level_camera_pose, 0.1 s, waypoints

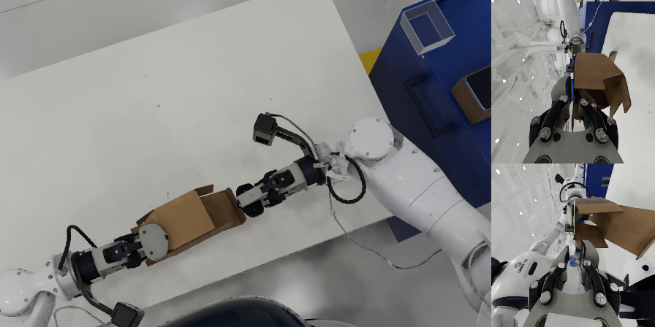R -4 907 186, -90 -1 -43, -2 100 1, 19. L -139 898 121, 93 0 36, 0 100 0, 2. Camera 1126, 0 96 27, 100 0 0
R499727297410499457498600501019 L465724280593500536500600500002

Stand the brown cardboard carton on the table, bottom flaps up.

R497726300412496453496600499020 L465724280593500536500600500000
